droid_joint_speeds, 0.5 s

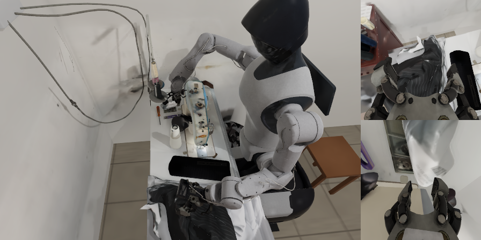R joints -162 47 114 -73 25 3 40, 410 -446 30, -1 -14 -99, 28 -95 13, 53. L joints 83 -84 -117 -117 61 -35 -70, 455 351 225, 78 -21 -59, -27 -96 -1, 121. Camera 476 669 1108, -5 -65 -75, -100 9 -1

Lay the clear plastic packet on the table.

[-0.03, -0.05, 0.03, 0.07, 0.01, -0.16, -0.03, 0.56, 0.00, 0.00, 0.00, 0.00, 0.00, 0.00, 0.00, 0.00]
